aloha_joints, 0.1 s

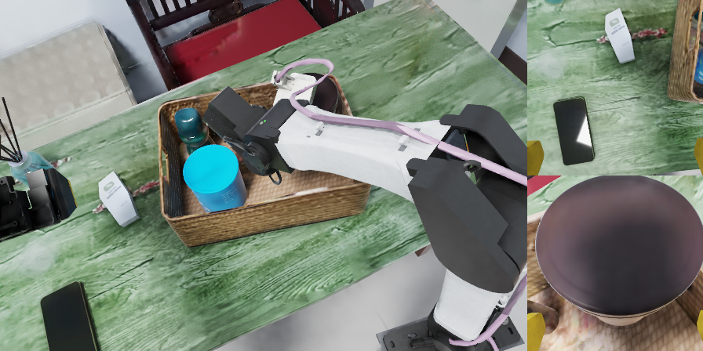R joints 33 103 73 -38 47 61, 392 -116 142, 62 -47 -63, -60 -80 0, 94. L joints 14 78 97 -83 6 10, 276 280 303, 43 0 -90, 3 -100 1, 94. Camera -6 -1 710, 49 -4 -87, -28 -95 -11
[0.239, 1.361, 1.685, -1.454, 0.102, 0.183, 1.00, 0.584, 1.793, 1.275, -0.669, 0.826, 1.059, 1.00]

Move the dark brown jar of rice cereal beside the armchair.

[0.239, 1.361, 1.685, -1.454, 0.102, 0.183, 1.00, 0.545, 1.817, 1.246, -0.551, 0.779, 0.987, 1.00]
